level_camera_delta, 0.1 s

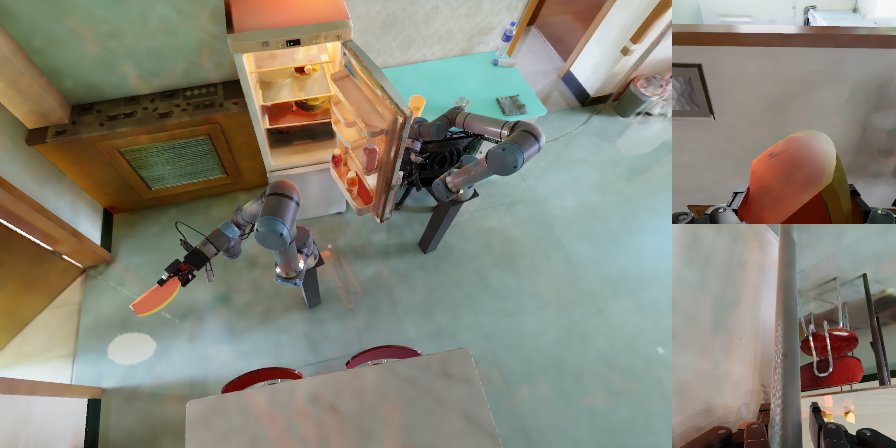R 298 1400 956, -32 50 -80, 93 -1 -38, 33. L -600 1198 381, -65 0 -76, 0 100 0, 76. Camera 1579, 0 88 47, 100 0 0

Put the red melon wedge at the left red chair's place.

R500500500500500500501 L586510411500459500499
